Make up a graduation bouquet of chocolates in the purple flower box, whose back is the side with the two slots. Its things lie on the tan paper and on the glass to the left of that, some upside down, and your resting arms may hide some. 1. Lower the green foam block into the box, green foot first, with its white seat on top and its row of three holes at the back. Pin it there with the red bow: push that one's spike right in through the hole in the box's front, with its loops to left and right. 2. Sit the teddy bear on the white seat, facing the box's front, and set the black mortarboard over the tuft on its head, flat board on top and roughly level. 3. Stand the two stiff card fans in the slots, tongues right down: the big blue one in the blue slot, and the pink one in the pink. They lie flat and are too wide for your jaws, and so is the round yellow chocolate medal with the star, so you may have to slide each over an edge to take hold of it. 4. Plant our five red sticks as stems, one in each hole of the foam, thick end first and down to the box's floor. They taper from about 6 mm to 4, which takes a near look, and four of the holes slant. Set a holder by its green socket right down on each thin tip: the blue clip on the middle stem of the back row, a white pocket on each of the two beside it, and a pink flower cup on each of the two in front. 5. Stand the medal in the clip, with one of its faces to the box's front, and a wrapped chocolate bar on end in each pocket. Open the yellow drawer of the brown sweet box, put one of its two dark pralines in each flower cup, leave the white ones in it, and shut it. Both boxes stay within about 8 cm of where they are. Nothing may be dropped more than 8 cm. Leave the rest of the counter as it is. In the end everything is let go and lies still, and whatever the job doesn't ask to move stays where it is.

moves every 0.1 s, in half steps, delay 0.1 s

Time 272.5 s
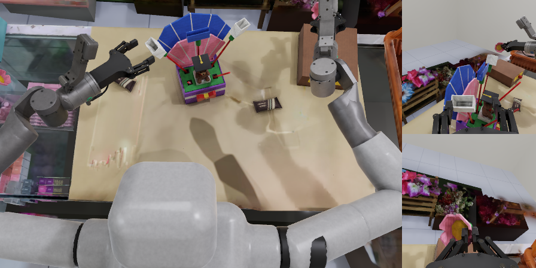C573 R590704404526526593592465484006e612695272 L467689365576512564565487425063e362681263

R502496500
R502496500
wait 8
R492502500498498502494e500498502
R468506496491488510494e502488498
R433514486481476517494e506476494
R403514471475464523494e511466489
R379510449470456530494e513462483
R364502425468452536494e513458477
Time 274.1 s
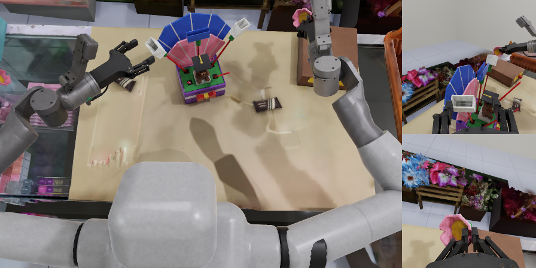C573 R570708398497545589598482513006e613689270 L467689365576512564565487425063e362681263

R355488402468450538494e513458473
R356474382468448540494e512460471
R365460371468450542494e510466468
R383450370472454541494e510472468
R406446381476462535494e507480472
